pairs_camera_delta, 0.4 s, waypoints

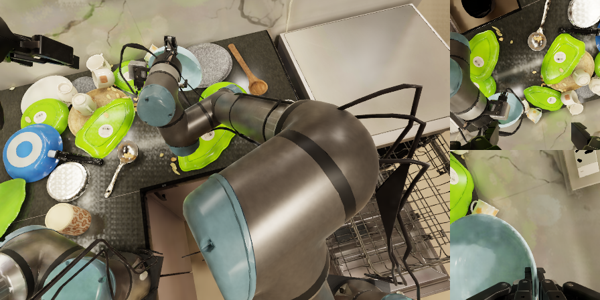R -151 -294 742, -2 -69 73, 15 -72 -68, 8. L -311 -160 463, 12 -7 99, -99 -9 11, 88. Camera 771, -6 -41 -91

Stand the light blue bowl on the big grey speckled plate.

R: position x=+54 y=-10 z=-17 rotation rx=-21.3 ry=-18.8 rz=+17.5 grip=-8
